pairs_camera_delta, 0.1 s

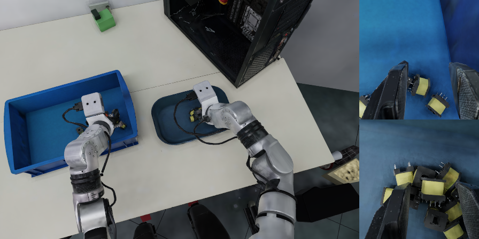R 71 -30 793, -23 -11 97, 90 -40 17, 34. L -208 -19 745, -2 -40 91, 97 -25 -9, 32. Camera 761, 0 -37 -93

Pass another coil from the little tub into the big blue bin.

R: position x=+0 y=-1 z=+0 rotation rx=+0.5 ry=+0.0 rz=+0.0 grip=-34 | L: position x=+0 y=+0 z=+0 rotation rx=+0.0 ry=+0.1 rz=-0.1 grip=+1
